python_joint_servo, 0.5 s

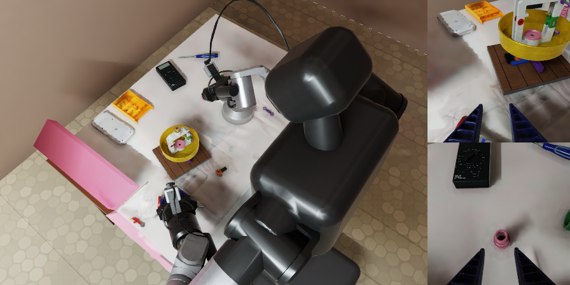R joints -40 -46 48 -99 -10 69 -13, 516 -245 75, 71 -17 -69, -27 -96 -4, 34. L joints -12 73 -64 -123 -62 32 -22, 340 162 96, 77 -49 -40, -54 -84 0, 32. Camera -42 415 1153, 32 -39 -86, -78 -62 -1
right.servo_j([-0.701, -0.799, 0.830, -1.733, -0.180, 1.202, -0.219])
right.gripper.move(0.034)
left.servo_j([-0.214, 1.282, -1.124, -2.151, -1.083, 0.561, -0.385])
left.gripper.move(0.032)

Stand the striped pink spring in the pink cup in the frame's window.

right.servo_j([-0.708, -0.787, 0.854, -1.703, -0.135, 1.194, -0.223])
right.gripper.move(0.035)
